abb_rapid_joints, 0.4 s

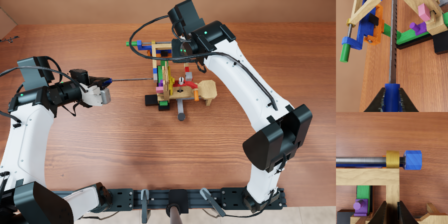R joints 29 118 114 -59 10 24, 455 -31 204, 48 6 -87, 6 -100 -3, 12. L joints 16 83 60 -36 51 108, 353 219 209, 53 -65 -54, -72 -2 -69, 13. Camera 62 30 787, 31 0 -95, -1 -100 0
T_ROB_R: MoveAbsJ [29.3,117.8,114.3,-58.9,10.3,23.7], vmax, fine, tool0;
T_ROB_R: g_MoveTo 11.7;
T_ROB_L: MoveAbsJ [15.9,82.9,60.2,-36.5,51.1,108.0], vmax, fine, tool0;
T_ROB_L: g_MoveTo 13.2;

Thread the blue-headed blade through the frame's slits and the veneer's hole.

T_ROB_R: MoveAbsJ [29.3,117.8,114.3,-59.0,10.4,23.6], vmax, fine, tool0;
T_ROB_R: g_MoveTo 0.0;
T_ROB_L: MoveAbsJ [14.5,81.8,59.5,-34.5,49.9,105.5], vmax, fine, tool0;
T_ROB_L: g_MoveTo 0.5;
